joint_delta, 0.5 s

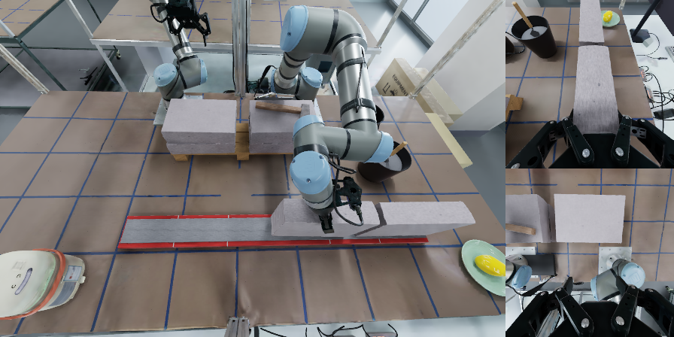R joints 120 -133 106 -64 -91 28, 82 -180 418, 0 0 -100, 2 -100 0, 89. L joints -96 -124 -65 -81 118 -96, 718 281 237, 3 45 -89, 100 -1 2, 76. Camera 890 13 829, -50 5 -86, 3 100 4

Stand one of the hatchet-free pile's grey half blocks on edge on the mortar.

L506498498502499496474
